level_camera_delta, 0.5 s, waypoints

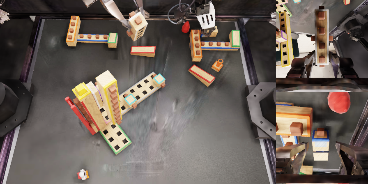R 279 701 597, 25 97 2, -6 -1 100, 53. L -5 390 357, 53 63 -57, 83 -23 52, 31. Camera 729, 0 91 41, 100 0 0

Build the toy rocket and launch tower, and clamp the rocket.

R502510497498501499499 L500500500500500500469
